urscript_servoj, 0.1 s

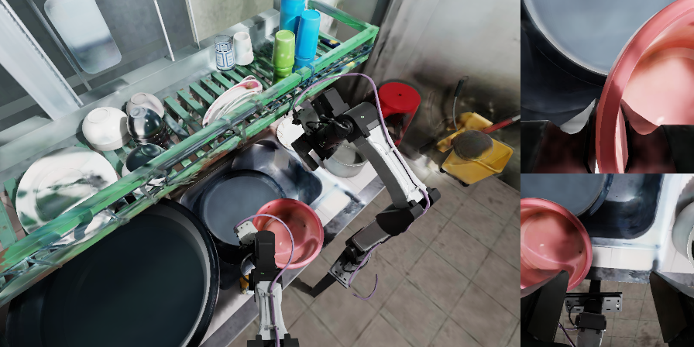R joints -12 86 110 -86 -4 -11, 279 -280 296, 46 -2 -89, 0 -100 2, 87. L joints -45 84 38 4 -14 -30, 274 -10 50, 67 -33 -66, -25 -94 23, 20. Camera 72 188 966, 37 -39 -84, -73 -68 0
servoj([-0.2057, 1.5058, 1.9139, -1.5061, -0.0742, -0.1845]) # right
rq_move(0) # right
servoj([-0.7864, 1.4717, 0.6552, 0.0738, -0.2375, -0.5215]) # left
rq_move(198) # left

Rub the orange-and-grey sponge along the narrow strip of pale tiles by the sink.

servoj([-0.7851, 1.4365, 0.6897, 0.0110, -0.2323, -0.5256]) # left
rq_move(255) # left
